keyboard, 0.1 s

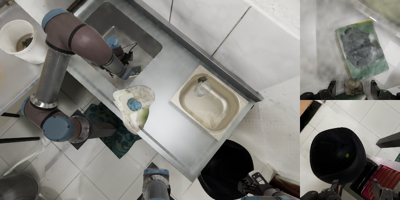R 456 876 -249, 0 100 0, -100 0 8, 63. L -179 1255 469, 14 98 -14, -16 -11 -98, 64. Camera 1893, 0 98 17, 100 0 0

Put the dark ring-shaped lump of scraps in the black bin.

R> x1 L> x40
